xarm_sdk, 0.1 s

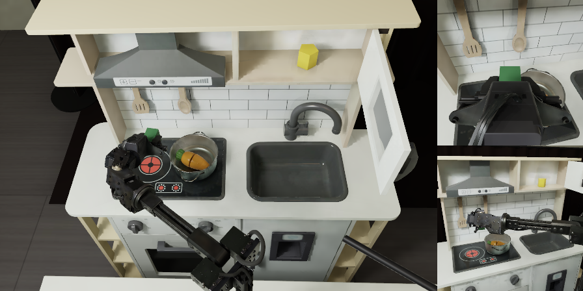R 338 185 168, 87 -23 -45, -24 -97 2, 26. Camera -200 12 830, 61 3 -79, -2 -100 -5
arm.set_servo_cartesian([337.9, 185.5, 168.1, 177.4, -63.5, -11.9])
arm.set_gripper_position(428)

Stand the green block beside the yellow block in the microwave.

arm.set_servo_cartesian([340.9, 130.0, 205.7, 180.9, -63.8, -14.9])
arm.set_gripper_position(0)
